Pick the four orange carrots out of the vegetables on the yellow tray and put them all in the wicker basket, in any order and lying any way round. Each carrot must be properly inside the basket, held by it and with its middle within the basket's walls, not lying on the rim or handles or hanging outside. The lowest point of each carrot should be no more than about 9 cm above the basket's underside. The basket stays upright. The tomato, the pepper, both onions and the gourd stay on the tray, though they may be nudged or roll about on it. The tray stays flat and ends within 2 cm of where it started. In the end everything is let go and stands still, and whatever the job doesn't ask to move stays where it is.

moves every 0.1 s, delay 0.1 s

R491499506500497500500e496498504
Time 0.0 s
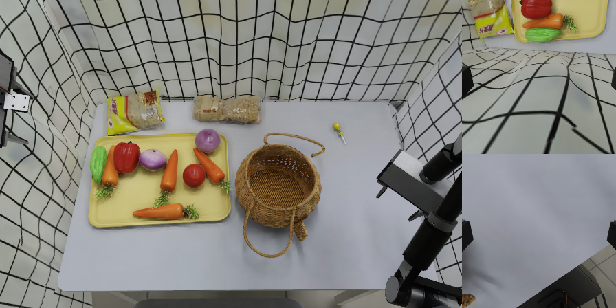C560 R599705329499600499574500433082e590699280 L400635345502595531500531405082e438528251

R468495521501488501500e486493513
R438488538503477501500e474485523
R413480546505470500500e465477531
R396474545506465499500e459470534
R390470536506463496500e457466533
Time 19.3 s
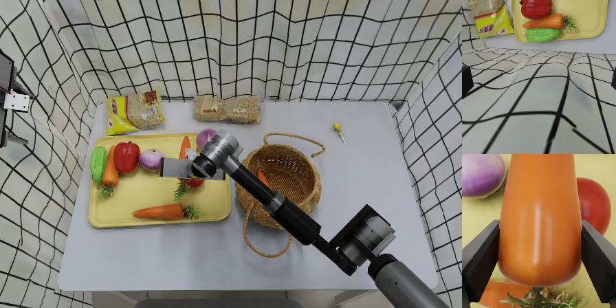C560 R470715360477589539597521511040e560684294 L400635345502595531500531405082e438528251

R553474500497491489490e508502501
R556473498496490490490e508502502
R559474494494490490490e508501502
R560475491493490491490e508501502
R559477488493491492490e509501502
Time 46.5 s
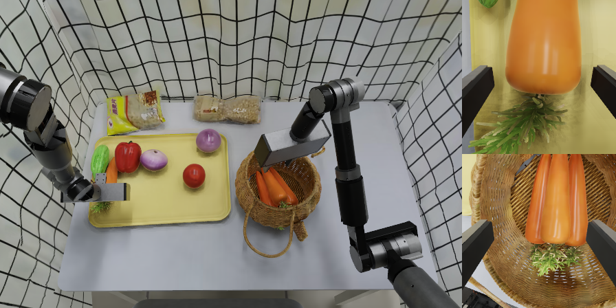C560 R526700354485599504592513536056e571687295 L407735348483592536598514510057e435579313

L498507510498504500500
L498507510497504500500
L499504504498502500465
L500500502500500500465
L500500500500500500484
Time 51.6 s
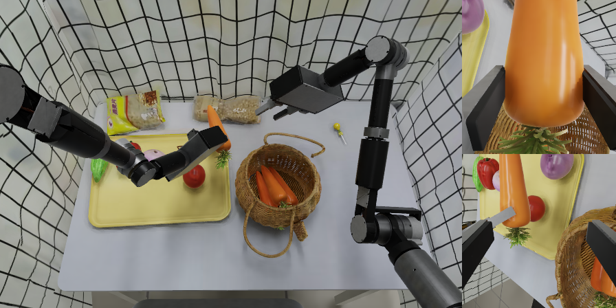C560 R518676378437577505576561522056e570674306 L495694371548560564564426521039e438565304

L554467500498497478490e504504501
L531480499499499488490e502503501
L511494499499500496490e500501500
hold
hold
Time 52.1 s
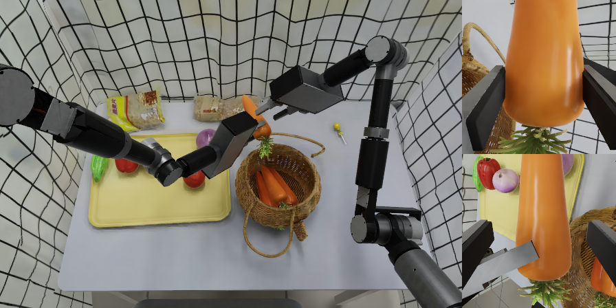C560 R518676378437577505576561522056e570674306 L516682371561546565540412525039e439566305

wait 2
R498504501
R496507502501499500500
R496508501501498501500
R496506500 Le489503507
R496505500 Le487503509
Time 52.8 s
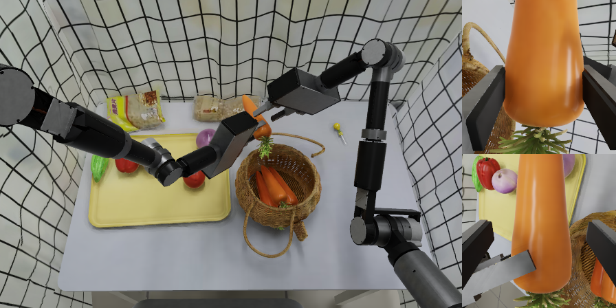C560 R517679379436577504575561523056e570675305 L516682371561546565541412524039e439566305

R496505500e507502501
R496505500e509503501
R498506501
R498504500
R497503500 Le490503507
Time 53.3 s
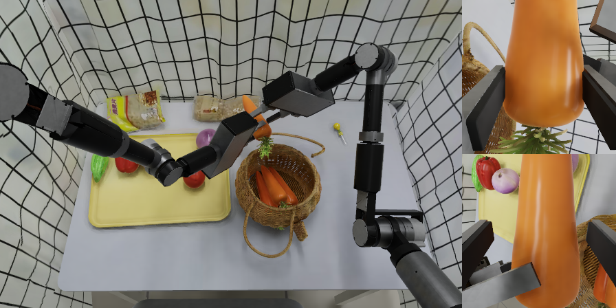C560 R514681379436577504575562524056e571676305 L516682371561546565540412525039e436567307

R497503500 Le490503507
R498503500
R498503500
R498502500e507501501
R498502500e508501502
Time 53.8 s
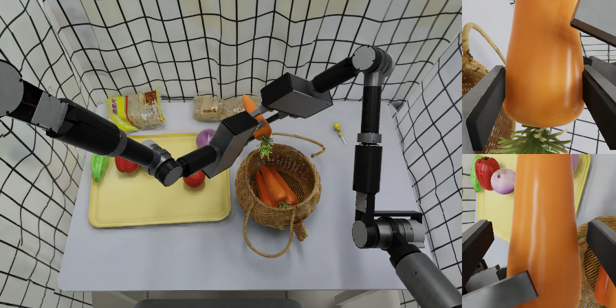C560 R512683378436576504575562524056e571677304 L516682372561546565540412525039e434568308

R500503500
R500502500
R499502500
R498502501
R499502500 Le495502503
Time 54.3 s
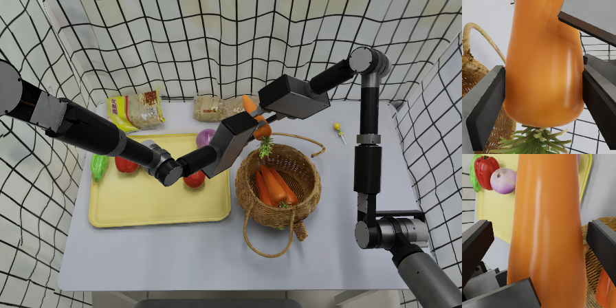C560 R512684379436577504575562524056e572678304 L516682372561546565540412525039e434568309

R499502500 Le495502503
R498502500
R498501500
R499502500e506500502
Re507500502
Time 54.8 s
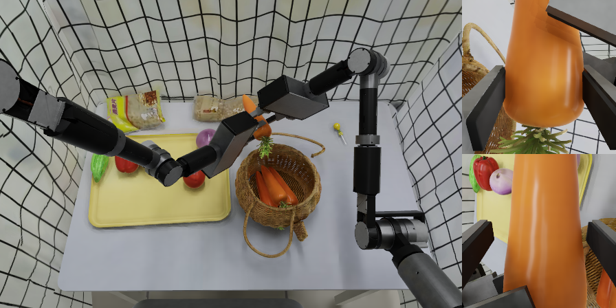C560 R511685378436576504575562524056e573678304 L516682372561546565540412524039e433568309

R501501501500500499465
R500500500500500499465
R499500499500500500484
R500500500500500500485
R500500500500500500485
L500500500500500500534
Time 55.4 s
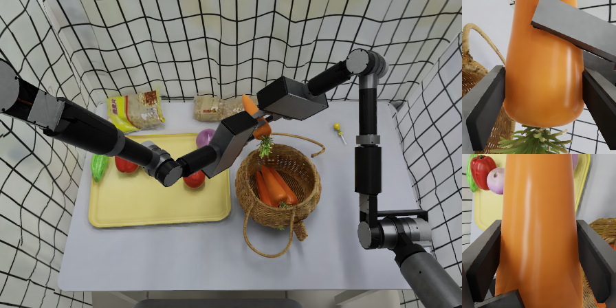C560 R512685379437577504576561524037e574678304 L515682372561545565540412525039e433568309

L500500500500500500534
L500500500500500500512
hold
hold
hold
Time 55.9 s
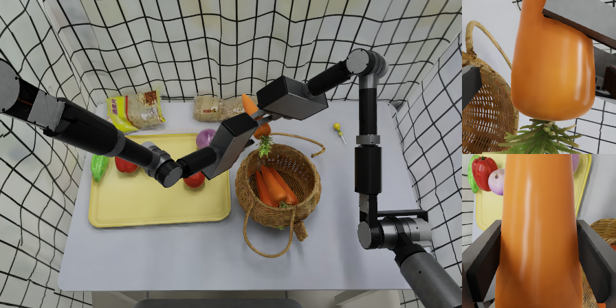C560 R512685379436577504575561523037e574678304 L515683371561546564541412525072e433567308

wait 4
L496497498501501501500e502494496
L484489492502503503500e503480485
L467480485502504506500e504462472
L451473481502504510500e505451458
L436468479502503512500e506447446
L426465478502501511500e507449439
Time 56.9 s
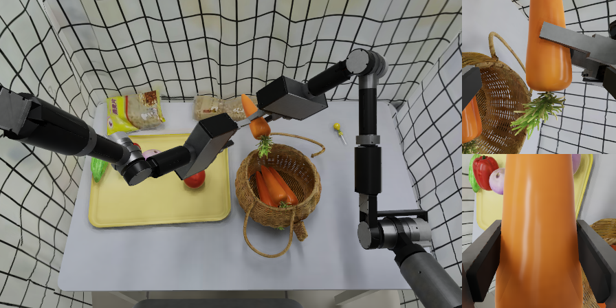C560 R511685379436577504575561524037e574678304 L495672362559552562553417520072e435550292

L423465477501498511500e507456437
L429468478500495509500e505465440
L444473482500494506500e504476451
L466484489500496504500e502487469
L488493496e501495488
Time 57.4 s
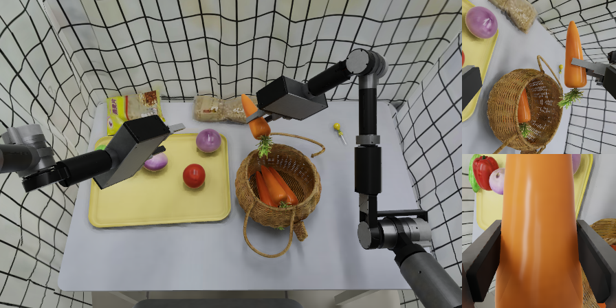C560 R511685379436577504575561524037e574678304 L463658350547560565562426525072e438533267

L498498499
hold
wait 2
R502504495499498497490e499499501
R507515482498493488490e497497502
R516524468496489478490e494496502
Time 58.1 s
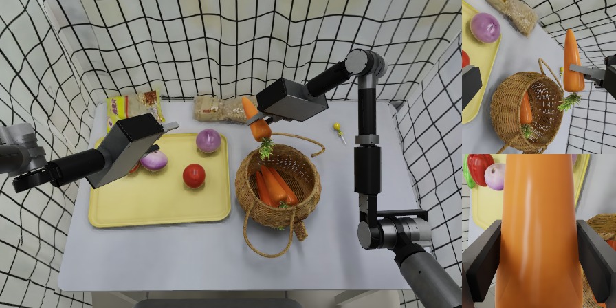C560 R513689375443582499579555527037e573678304 L463658350546561565563426525072e438532265

R525524459494487471490e492495503
R533517455493486467490e491494503
R537508457493488467490e491494503
R534498462493492471490e492495502
R526493470494495478490e493496502
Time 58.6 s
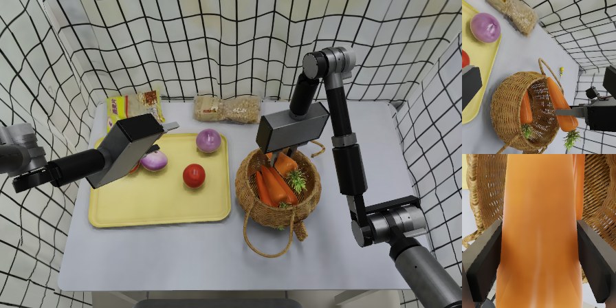C560 R533697351501598480591508541037e569675306 L463658350546561565563426525072e438532265

R515493483497497487490e496497501
R504497494499499495490e498499501
hold
hold
hold
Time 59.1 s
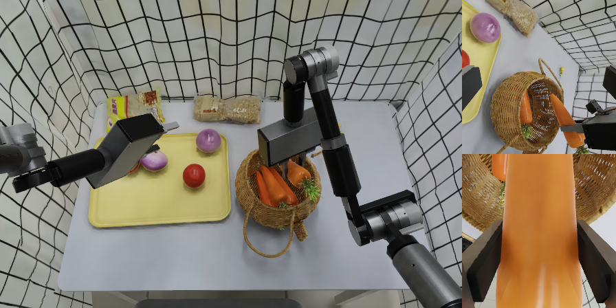C560 R537695347513596477590498544037e568675306 L463658350546561565563426525072e438532265

hold
R498513507e501502499
R492544519499501500490e501505496
R490566522498502500490e501507494
R495555513497502499490e501506495
R499524503e500502498
R500504500
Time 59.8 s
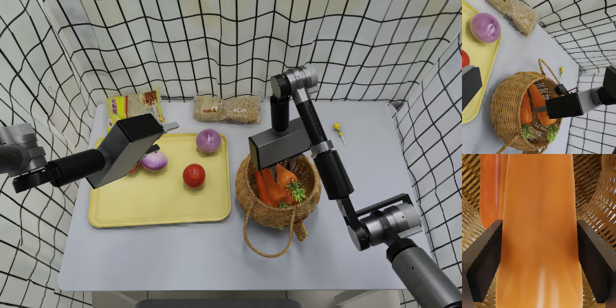C560 R533717355513596475591498542037e568677304 L463658350546561565563426525072e438532265

hold
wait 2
R502505502504499502490
R505510503508499503490
R507512502507499503490
R506511502506498503490
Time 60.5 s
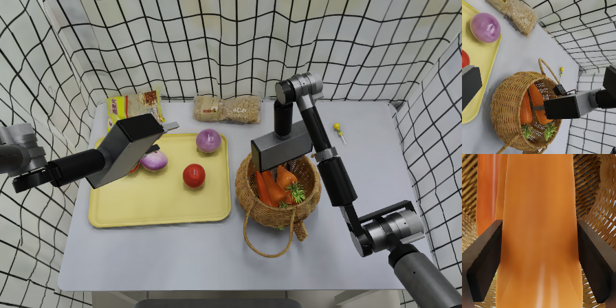C560 R534720356510598483590499543037e571681301 L463658350546561565563426525072e438532265

R505508502505499502490
R504507501504500501490
R503507501504499501490
R502504501502499501520
R501501500500500500520
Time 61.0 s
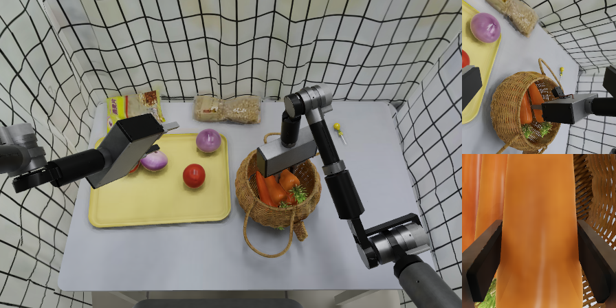C560 R536724357507599491590498544051e575686297 L463658350546561565563426525072e438532265

R501500500500500500505
hold
hold
hold
R498494499498500499500
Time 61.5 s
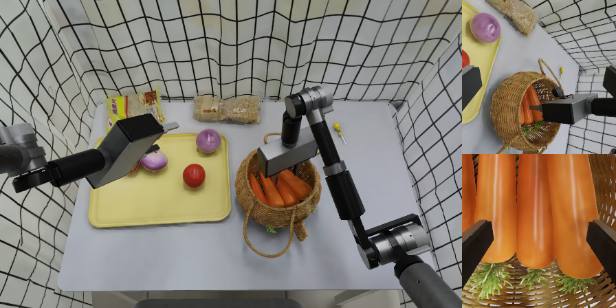C560 R536724357507599491590498544056e574685298 L463658350546561565563426525072e438532265

R496489498495501498500
R496486499495501498500
R496486498495501498500
R496487498496501498500
R496488499496501498500
